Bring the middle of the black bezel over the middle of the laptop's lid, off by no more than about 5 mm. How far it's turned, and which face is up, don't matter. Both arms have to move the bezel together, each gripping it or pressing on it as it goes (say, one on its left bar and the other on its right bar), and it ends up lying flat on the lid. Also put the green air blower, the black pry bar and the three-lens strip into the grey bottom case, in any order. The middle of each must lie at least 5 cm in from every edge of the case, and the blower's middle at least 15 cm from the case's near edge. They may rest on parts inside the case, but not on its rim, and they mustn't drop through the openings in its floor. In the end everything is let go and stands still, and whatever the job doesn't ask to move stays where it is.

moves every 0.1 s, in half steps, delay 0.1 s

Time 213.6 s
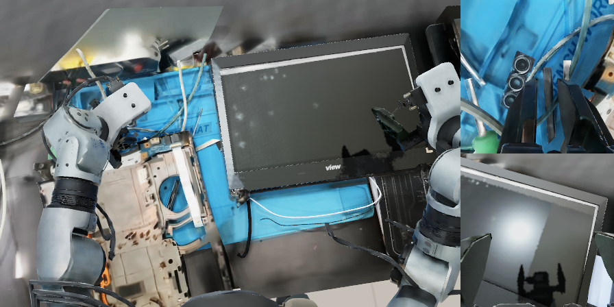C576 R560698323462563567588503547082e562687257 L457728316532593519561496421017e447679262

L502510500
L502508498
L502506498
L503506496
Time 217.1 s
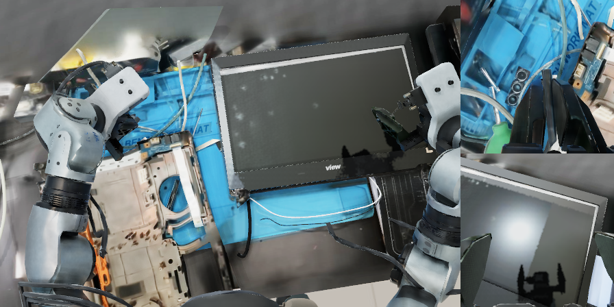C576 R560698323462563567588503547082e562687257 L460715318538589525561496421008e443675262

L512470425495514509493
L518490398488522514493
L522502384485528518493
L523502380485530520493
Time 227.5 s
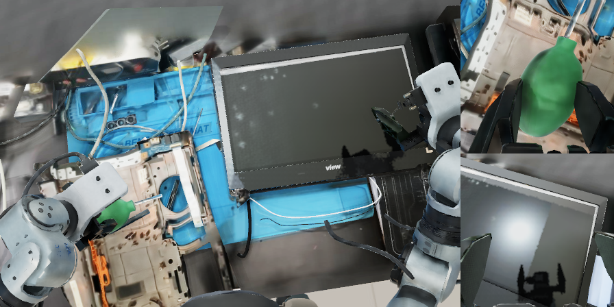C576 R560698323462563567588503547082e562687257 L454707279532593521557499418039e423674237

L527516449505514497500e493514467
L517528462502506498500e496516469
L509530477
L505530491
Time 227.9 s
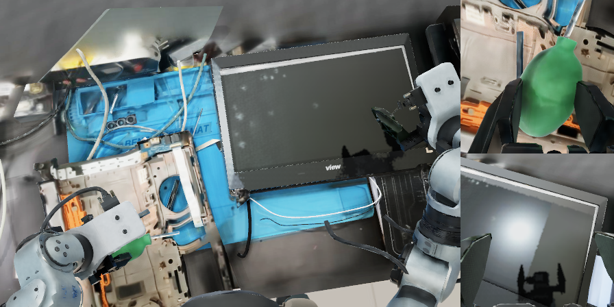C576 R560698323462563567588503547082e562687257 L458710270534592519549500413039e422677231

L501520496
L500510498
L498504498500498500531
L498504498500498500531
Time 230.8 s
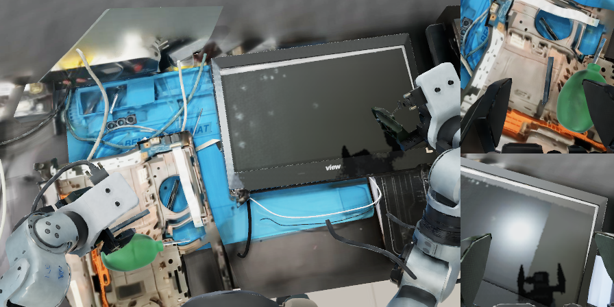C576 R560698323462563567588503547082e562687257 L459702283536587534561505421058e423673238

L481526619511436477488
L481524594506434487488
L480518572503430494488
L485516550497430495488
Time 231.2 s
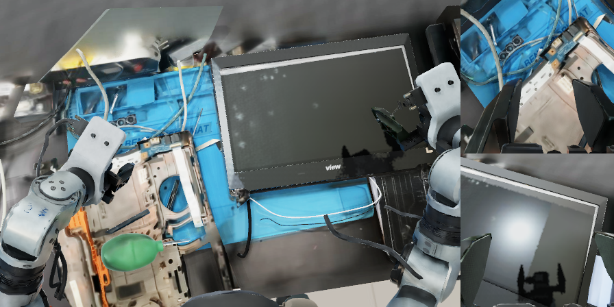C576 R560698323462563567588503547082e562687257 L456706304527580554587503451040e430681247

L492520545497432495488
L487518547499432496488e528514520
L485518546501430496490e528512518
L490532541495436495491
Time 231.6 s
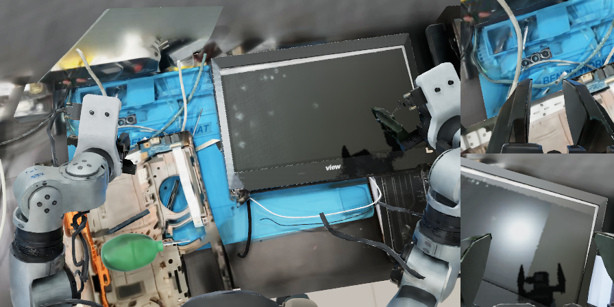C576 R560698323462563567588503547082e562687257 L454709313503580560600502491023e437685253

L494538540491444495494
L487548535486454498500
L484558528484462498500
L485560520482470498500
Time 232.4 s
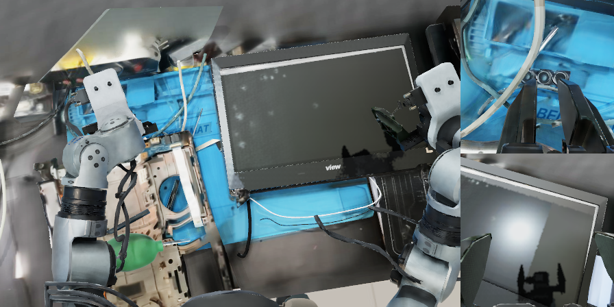C576 R560698323462563567588503547082e562687257 L452724322483588544594500535016e449684261

hold
L500498502502500500540
L496498499502500498540
L496498499502500498539
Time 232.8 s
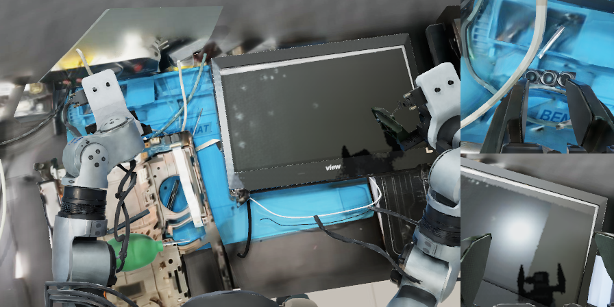C576 R560698323462563567588503547082e562687257 L452725322482588544593501536040e449684261

L496500497500500498521
L500502498500500500508
hold
hold
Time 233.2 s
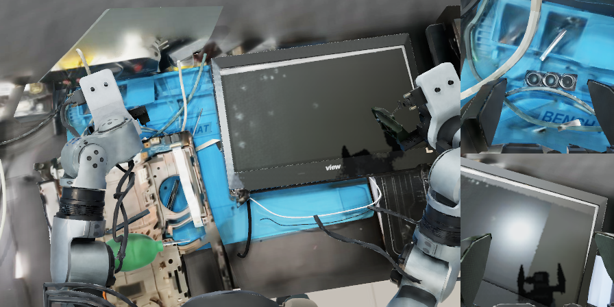C576 R560698323462563567588503547082e562687257 L451724322481587545593501536069e448684261

hold
hold
hold
hold
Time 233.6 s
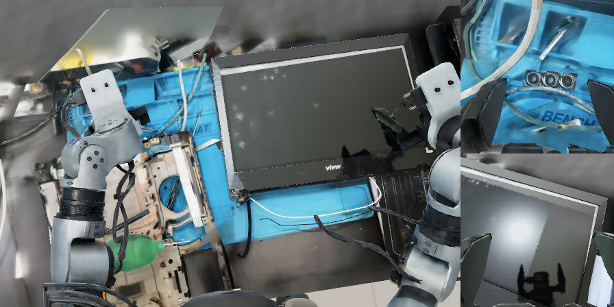C576 R560698323462563567588503547082e562687257 L451725322482587545593501536069e448684261

hold
L500508502500502498500
L502514502500504498500
L500520502498506500500
L497522504498506502500
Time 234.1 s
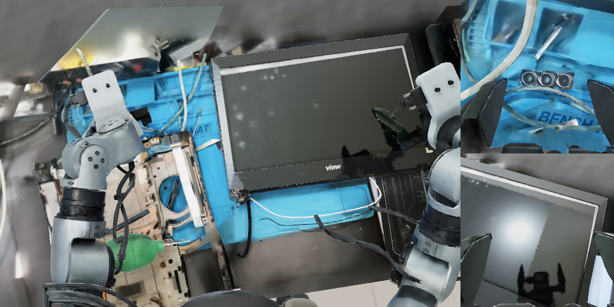C576 R560698323462563567588503547082e562687257 L452726322484588545594499534069e448684261

L497522504498506502500
L499516508502506502500
L499508506
L500506502
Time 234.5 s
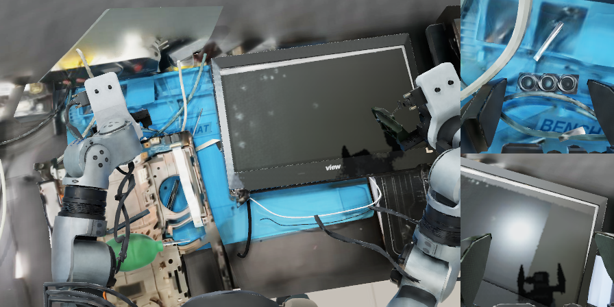C576 R560698323462563567588503547082e562687257 L452729323485588546595500531069e449684261

L500506498
L500506498
L501506496498500502493
L501506496498500502493
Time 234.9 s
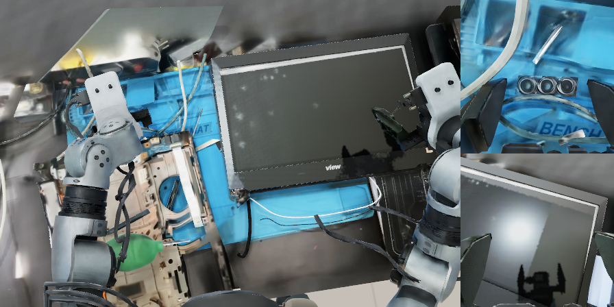C576 R560698323462563567588503547082e562687257 L452729323485587546595500531068e449684261

L501506496498500502486
L501506496498502500486
L501506496496502499486
L499506496496500499486
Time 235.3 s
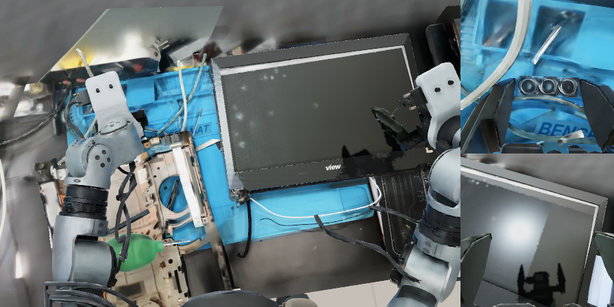C576 R560698323462563567588503547082e562687257 L452729324485587547595500531054e449684261

L499508496496500501493
L499506496498502502493
L495496505502502502493
L494486517506502503490
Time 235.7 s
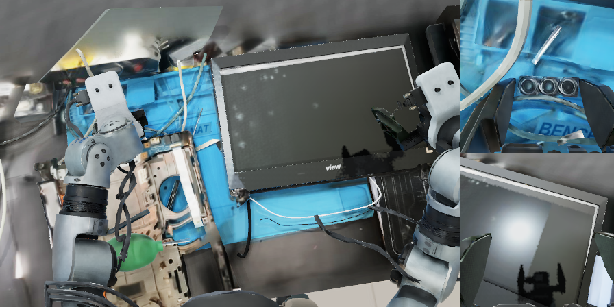C576 R560698323462563567588503547082e562687257 L452729324485587546595500531054e449684261

L491470519509500505490
L491454519513498508490
L505438497512516504490
L512430475508532501490
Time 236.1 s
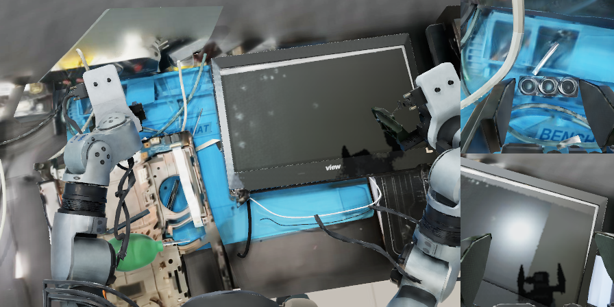C576 R560698323462563567588503547082e562687257 L451724326483584551595502530054e448683261

L519440462502540498490
L525450463500540498490
L519472476501526496490
L512486489501514496490
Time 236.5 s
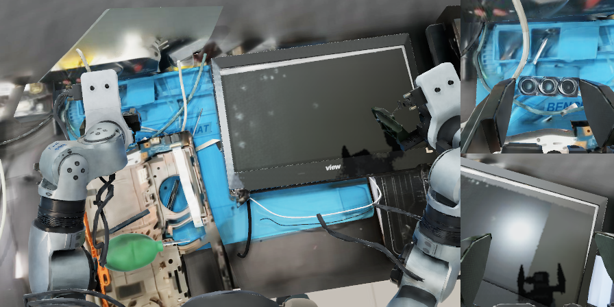C576 R560698323462563567588503547082e562687257 L452715321492583555599502510054e442682258

L506496497
hold
hold
hold
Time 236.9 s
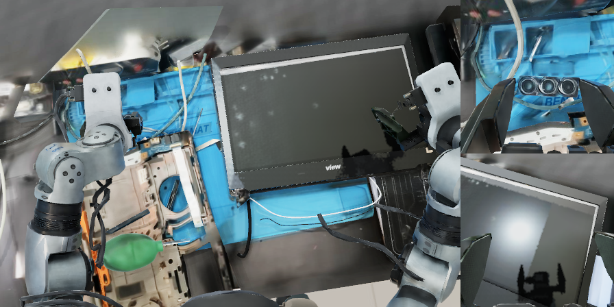C576 R560698323462563567588503547082e562687257 L453714320495583556600502507054e441682257

L499496478496520499490
L498494455494542501490
L496494439492558503490
L501496434489566505490
L496500431489566507490
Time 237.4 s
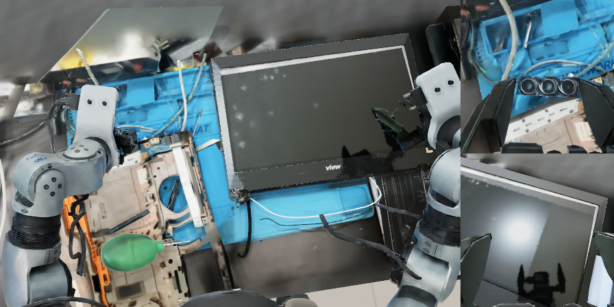C576 R560698323462563567588503547082e562687257 L453712313509584553598501482054e435679253

L494502430489566507490e448444452
L496502431491564507490e452440451
L501500436491566505490
L504510440492558503490
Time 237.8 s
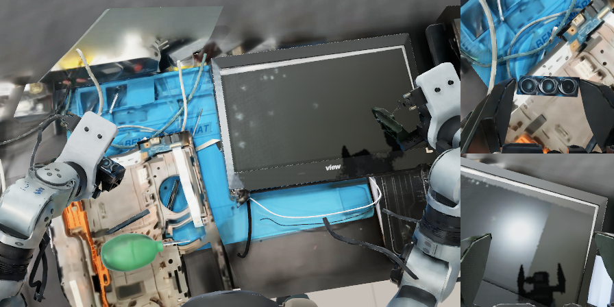C576 R560698323462563567588503547082e562687257 L451711300525588540584501445054e426670245

L497518447495546503490
L497530461500526502490
L498536471502512500490
L499532490
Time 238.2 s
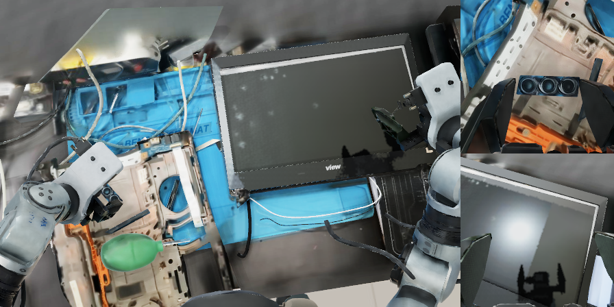C576 R560698323462563567588503547082e562687257 L452715290533590529567499426054e422666238

L496528501
L497516508
L493508505
L489502507501496504514
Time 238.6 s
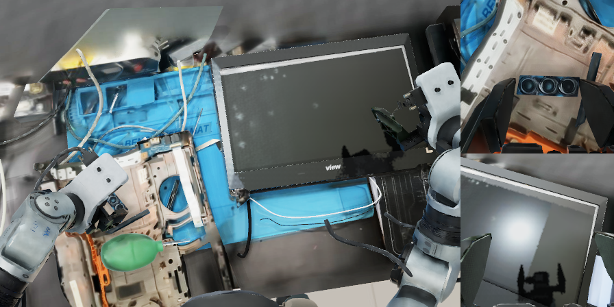C576 R560698323462563567588503547082e562687257 L453719288535589529566498424054e422667236

L489502507502496502510
L489502507502496502505
L489500507
L489500505
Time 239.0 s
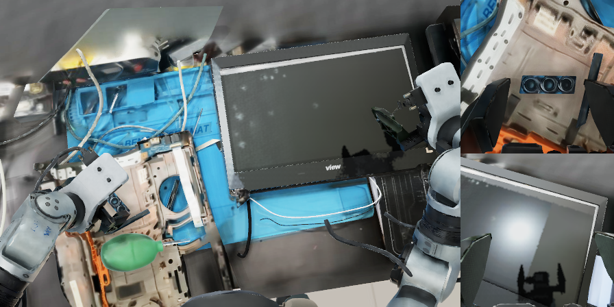C576 R560698323462563567588503547082e562687257 L453719289535589529566499425063e422667237

L489500505
L489502505
L491502505
L491502505
L491500505
L491500505
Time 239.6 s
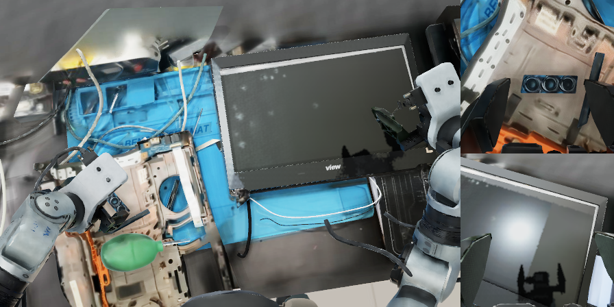C576 R560698323462563567588503547082e562687257 L452719289534589529566499425063e422667236

L491500505
L491500505
L491500505
L491500505
L491500505
L491500505
L491500505
L491500505
L493500505
L495500503
hold
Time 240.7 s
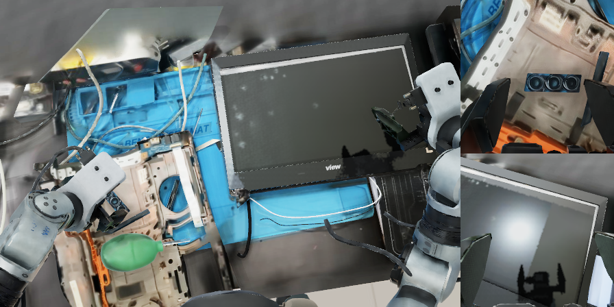C576 R560698323462563567588503547082e562687257 L451719289534589530567500426063e422667236

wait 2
L499474504
L503448505
R500510486495478491500 L523436507500508498500
R502520474491456481500 L548442505499516494500
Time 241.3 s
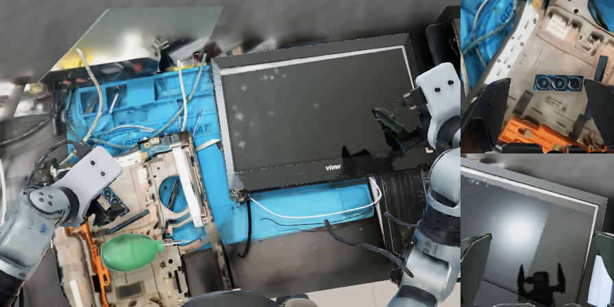C576 R560698322462564567588503548082e562686257 L451714291533589532567502425063e422666238

R499528464485440474493e547466478 L588466508499532490500
R497530461485434474493e543460482 L616486510502544488500
R493530461485434478492 L631500514504552488500
R491534460485434480495 L633502519506554487500
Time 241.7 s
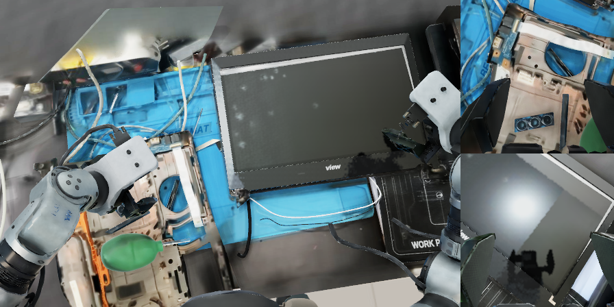C576 R561702316454575547567495574075e569681254 L469707293546586524549498413063e427667246

R495530461485436478493 L628504520508552487500
R497526461485436476495 L620506521510550487500
R497528461485436478494 L601516516507534493500
R500532460485436478500 L585524514505518497500
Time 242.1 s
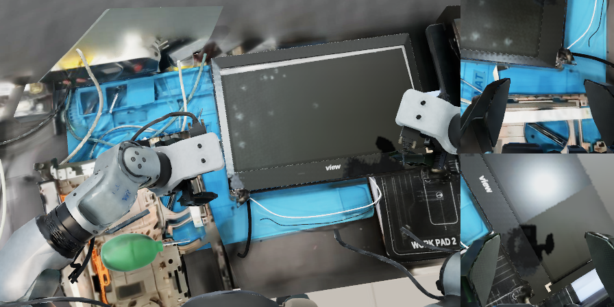C576 R561706310454586521532494595066e572673255 L493708296560580510519498402063e437671258

R505536462485446480495 L572534508504506501500
R509542467486454482500 L568538507
R513544480491476491500 L556536504
R513546492496492497500 L544534502
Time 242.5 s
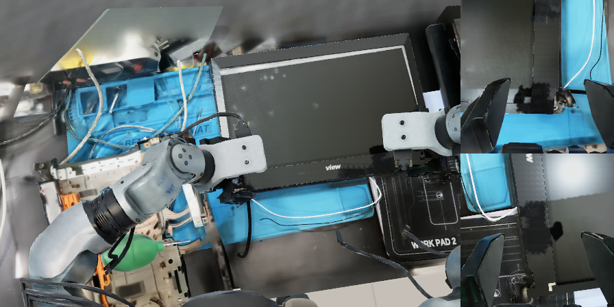C576 R561713304463593499498500600061e571667258 L507715296561579507513499401063e446676263

R508528501 L524518503
R508510503 L510508501e514512502
R508500501 L504500501e508508499
L506496501
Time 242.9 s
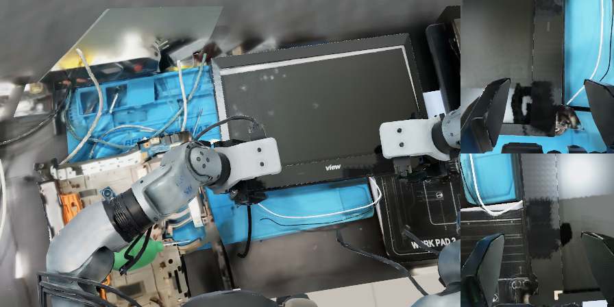C576 R562717303463593497495502600061e569669259 L510719297561579508514499401063e451678264

R504500503 L506492501
R504498503 L506494499
R506498503 L506494499
R504498503 L504494499
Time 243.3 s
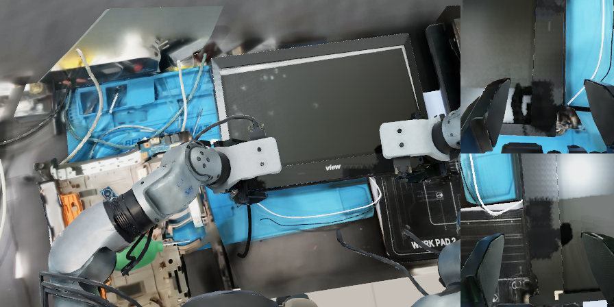C576 R562718303463593497496502600061e569669259 L510718297560579508514500401063e451679264

R504498503 L506494499
R504498503 L506496499
R504498503 L506496499
R504498503 L504496499
R504498503 L506494497
R505508505 L506506497500502500493
R505520505 L506518497500502500493
R507528505502502500494 L506524497502502500493
R505528505502502500494 L506526497
R505524505502502500495 L506522497
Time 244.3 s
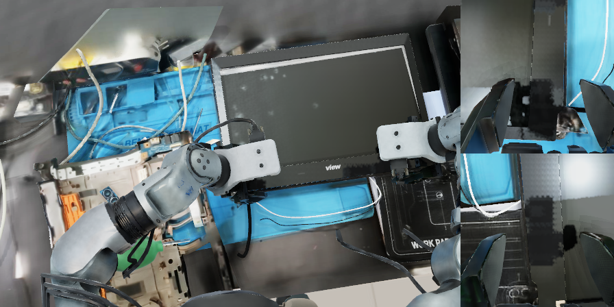C576 R561722303462593496495502600057e568671260 L510722297561579508515499401055e451681263

R505518505 L506518497
R505510505 L506510497
R506506503 L508502497
R504506501 L506500497
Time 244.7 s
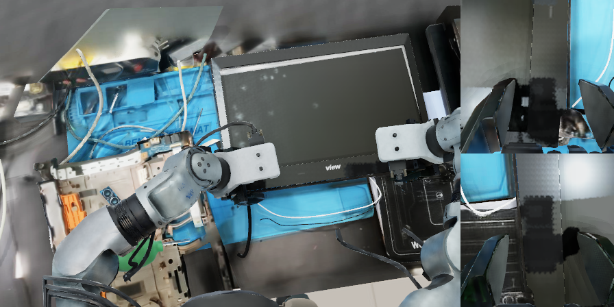C576 R562724304462592498494500600053e565672262 L511725297561579509515500401054e451682263

R504506499 L506500497
R504506499498504500492 L506500497500504500492
R504506499498504500492 L505500497500504500492
R505506497498504500484 L505500497500504500484
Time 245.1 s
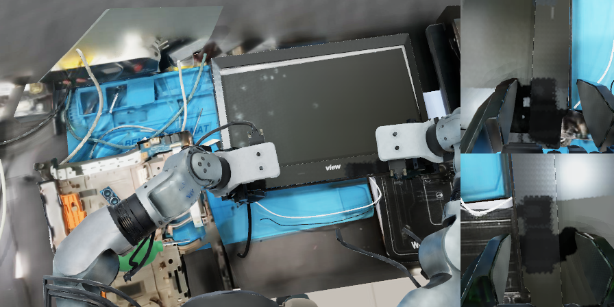C576 R562724305462592499495499600048e565672262 L511725297561579509515500401049e451683263

R505506495496502499484 L507500495500504502484
R503506496498504500484 L505500497500502502484
R503506494498502500489e507498495 L505500495500502502487
R503506494498504500492 L505500495500502502489
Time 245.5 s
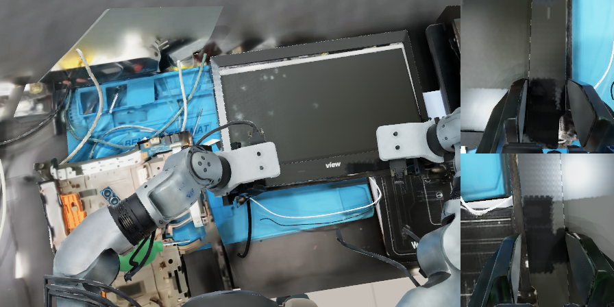C576 R562724304462592499495500600034e564672263 L511725297561579509514500401033e451683263

R505506495496504499492 L505500495500502502492
R505506495 L503500494500502502492
R505506495 L505500495
R503506496 L505500495
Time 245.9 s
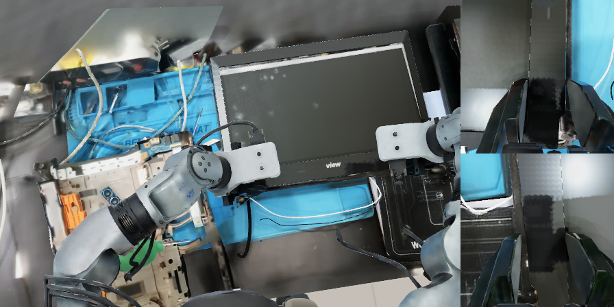C576 R562724304462593498495500600034e565672262 L511725297561579509514500401033e452683263

R503506496 L503500494
R503506496 L503500494
R503506496 L505500495
R503506496 L505500495
R503506496 L503500494
R501506496 L505500495
R501506496 L505498495
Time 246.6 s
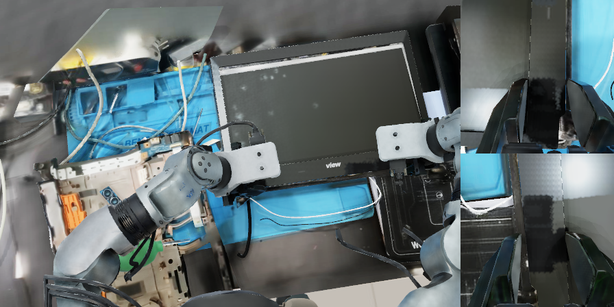C576 R562724304462593498495500600034e565672262 L511725297561579509514500401033e452683263

R501506496 L505500495
R503506494 L503500494
R503506496 L503500494
R503506494 L505500495
R503494494 L505490493
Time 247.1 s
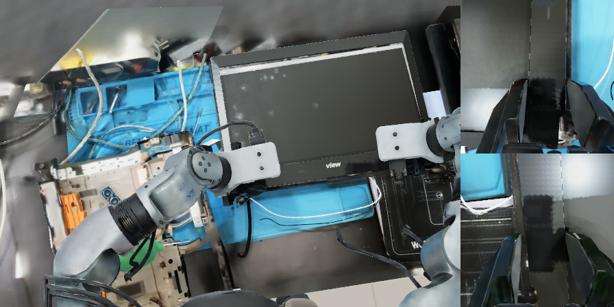C576 R562724304462593498495500600034e565671262 L511725297561579509514500401033e451682263

R501482492 L505480491
R506472487 L506472483
R506466485 L507466481
R506468485502500502490 L507470479
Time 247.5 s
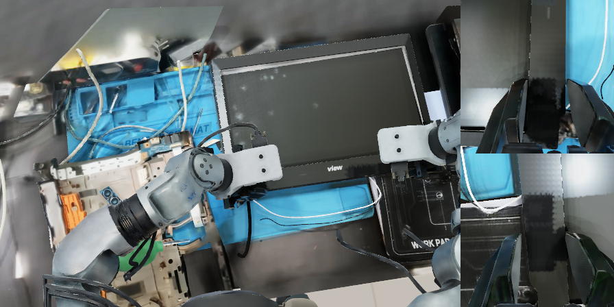C576 R562722302463593497495501600034e569670259 L511723295560579508514499401033e451682263

R506472485 L507474479
R505482497 L506484489
R503490506 L504492499502498500490
R502500516e488494516 L503502510
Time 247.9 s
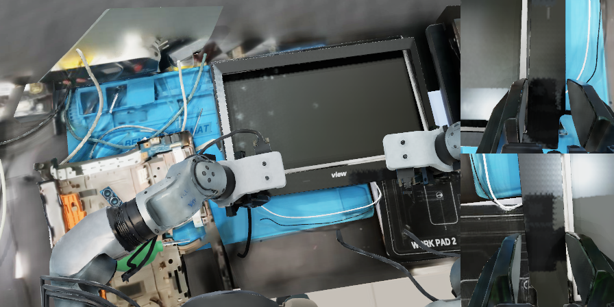C576 R563720299462593496494502600034e572668256 L512720292560579508514499401033e451681263

R501506522e478498525 L504508517
R501512518 L504514517
R502514516 L502516514
R504510513 L505512511
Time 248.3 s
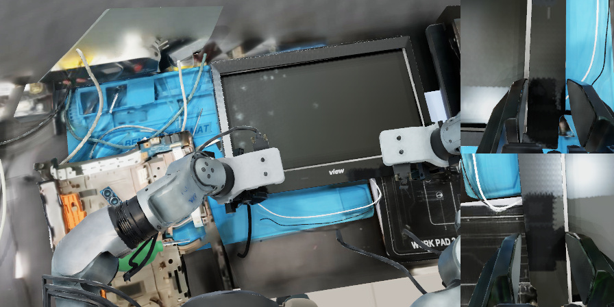C576 R563722301463593495494503600034e568669260 L512722294560580507515498401033e451682263

R505506509 L505510507
R503504506 L506510501
R501504504 L504508499
R501502504 L504506499
